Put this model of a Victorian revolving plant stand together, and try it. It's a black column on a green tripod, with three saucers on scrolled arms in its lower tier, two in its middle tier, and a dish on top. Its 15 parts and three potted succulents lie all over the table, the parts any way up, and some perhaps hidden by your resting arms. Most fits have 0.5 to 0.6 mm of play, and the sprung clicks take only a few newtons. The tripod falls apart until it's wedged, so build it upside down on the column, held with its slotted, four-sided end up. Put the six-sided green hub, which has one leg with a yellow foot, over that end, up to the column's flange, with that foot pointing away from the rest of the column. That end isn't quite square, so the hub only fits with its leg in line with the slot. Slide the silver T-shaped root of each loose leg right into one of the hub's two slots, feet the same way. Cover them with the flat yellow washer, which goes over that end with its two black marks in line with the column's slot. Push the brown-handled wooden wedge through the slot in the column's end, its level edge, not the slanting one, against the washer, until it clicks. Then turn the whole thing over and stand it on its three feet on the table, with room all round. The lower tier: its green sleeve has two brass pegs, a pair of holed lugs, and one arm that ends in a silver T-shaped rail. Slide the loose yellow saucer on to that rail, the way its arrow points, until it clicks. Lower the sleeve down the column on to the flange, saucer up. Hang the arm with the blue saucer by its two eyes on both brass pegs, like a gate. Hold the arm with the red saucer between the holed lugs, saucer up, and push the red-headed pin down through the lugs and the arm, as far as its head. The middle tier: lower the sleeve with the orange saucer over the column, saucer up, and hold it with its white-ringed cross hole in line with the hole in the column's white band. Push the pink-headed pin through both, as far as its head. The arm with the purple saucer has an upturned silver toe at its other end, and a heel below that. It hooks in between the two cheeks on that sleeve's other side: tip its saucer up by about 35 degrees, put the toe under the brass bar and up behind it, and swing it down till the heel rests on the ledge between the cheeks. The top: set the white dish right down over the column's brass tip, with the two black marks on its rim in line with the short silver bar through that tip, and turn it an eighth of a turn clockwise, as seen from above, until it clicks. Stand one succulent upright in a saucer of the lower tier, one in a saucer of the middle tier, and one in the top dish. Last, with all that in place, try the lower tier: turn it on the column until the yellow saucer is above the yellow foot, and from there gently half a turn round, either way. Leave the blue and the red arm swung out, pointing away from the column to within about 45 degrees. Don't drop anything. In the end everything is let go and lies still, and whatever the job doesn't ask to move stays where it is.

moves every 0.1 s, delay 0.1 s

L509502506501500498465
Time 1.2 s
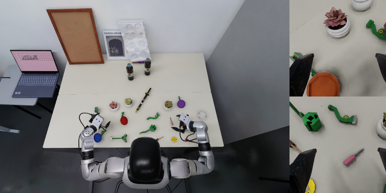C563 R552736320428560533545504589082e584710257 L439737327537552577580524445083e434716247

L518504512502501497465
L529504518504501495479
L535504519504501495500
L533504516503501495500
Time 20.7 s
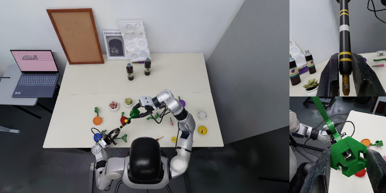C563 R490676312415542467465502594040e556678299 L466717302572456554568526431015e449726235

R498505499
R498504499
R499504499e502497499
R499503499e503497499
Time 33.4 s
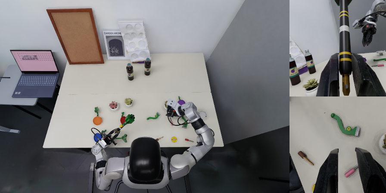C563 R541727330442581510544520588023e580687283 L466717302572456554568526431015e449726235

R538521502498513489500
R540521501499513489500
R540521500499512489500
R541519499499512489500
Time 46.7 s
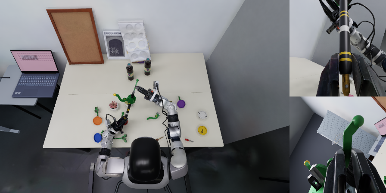C563 R489681353413472541496586551010e546708295 L477713320568445549538469413015e445728251

R501503499
R502503499500504498491
R503503500499506497491
R501501500500503500491
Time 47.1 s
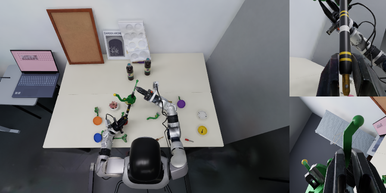C563 R489682353414474544500586551010e546708295 L477713320568445549538469413015e445728251

R498501501500498502491
R497502503501494503491
R497504504501493502491
R501507503500497500491
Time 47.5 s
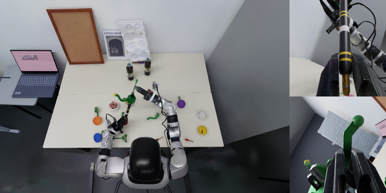C563 R488681353413469538494584553010e546708295 L477713320568445549538469413015e445728251

R504509501498502498491
R506505498498506497491
R507501497498508497491
R504499498499505499491
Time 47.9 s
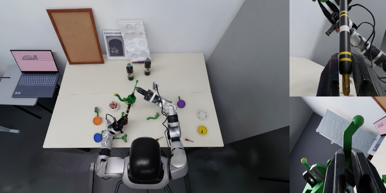C563 R489684353413474543499586551010e546709295 L477713320568445549538469413015e445728251

R501497499500501501491
R498498500501496503491
R495499501502492504491
R495503502501495502491
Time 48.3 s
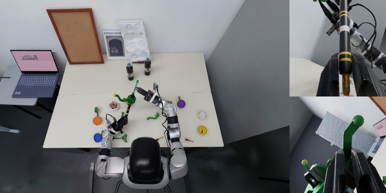C563 R489682352414471541496585552010e546709294 L477713320568445548538470412015e445728251

R498507502
R502507501498502498491
R503508500498504497491
R502508498498503498491
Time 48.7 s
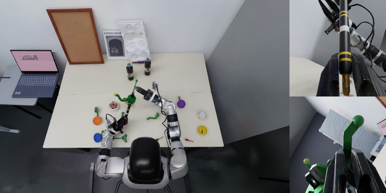C563 R489682353413470539494585553010e546708295 L478713320568445549538469413015e445728251

R500507497
R498510497
R497512496
R497513496
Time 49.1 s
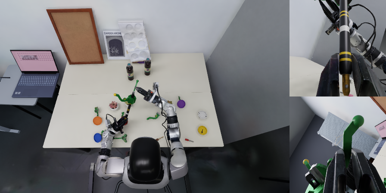C563 R489682353415469542495585553010e546710294 L478713320568445549538469413015e445728251

R496515495499499497491
R496517495499499497491
R495518495498499496491
R500500500500500500491
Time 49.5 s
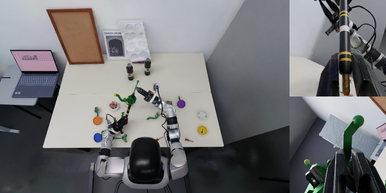C563 R490683352416466543494584554010e545711293 L478713320568445549537469413015e445728251

R500500500 L499499501
R500503500
R500505499
R499505499
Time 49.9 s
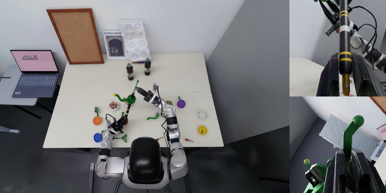C563 R489682352416466543494584554010e545711293 L477713320568445549538470413015e445728251

R499505499
R500504500
R500502501
R501499502
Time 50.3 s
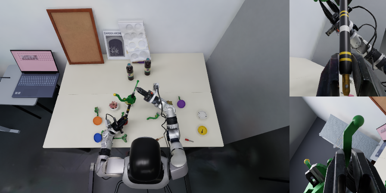C563 R490682352416467543494584554010e545711293 L477713320568445549538470413015e445728251

R501497502
R501497502
R501498501
R501498501
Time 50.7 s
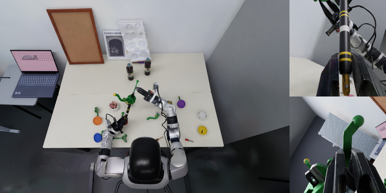C563 R489682353415468542495584553010e545710294 L477713320568445549538469413015e445728251

R501498501
R501498501
R501498501
R501498501
R501498501
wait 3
R501497501
R502495502
R502497502
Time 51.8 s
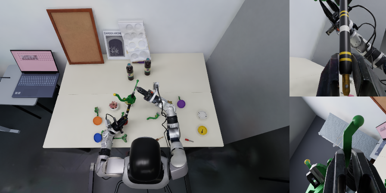C563 R490681353415467542494584554010e545710294 L477713320568445549538469413015e445728251

hold
hold
hold
hold
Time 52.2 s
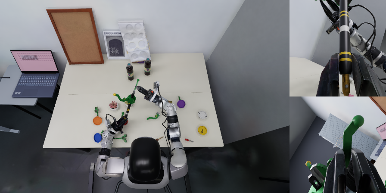C563 R490681353415468542494584554010e546709295 L477713320568445549538469413015e445728251

R499501499
R499501499499500499491
R499501500498499498491
R499500499498499498491
R498501500498499498491
R499501501498499498491
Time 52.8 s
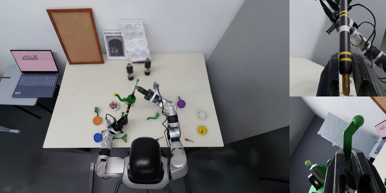C563 R490681353414470542496585552010e546708295 L477713320568445549538469413015e445728251

R499502500
R499504499
R499504499
R499504498
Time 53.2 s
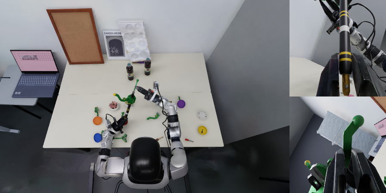C563 R490682353414471541496586551010e546708295 L477713320568445549538469413015e445728251

R500504499499503498491
R501504499498505497491
R501500500500501500491
R500497500502496503491
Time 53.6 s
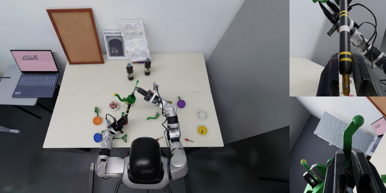C563 R489683353414474544499587550010e546710294 L477713320568445549538469413015e445728251

R497500499502494503491
R495504498501494501491
R497504498499500499491
R499504499498505496491
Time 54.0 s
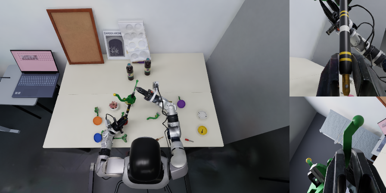C563 R489682352413470539493585551010e546708295 L477713320568445549538470413015e445728251

R501501500498507496491
R500501500498506496491
R498501501500501500491e494501500
R497502502501496502491e496494504
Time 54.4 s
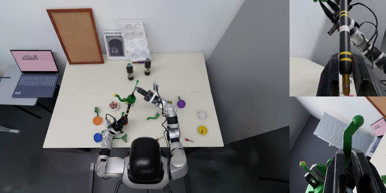C563 R489682352415473545499586550010e545709294 L477713320568445549538469413015e445728251

R497505503501493502491
R500506503501493502491
R502507500499498499491
R502506497498503497491
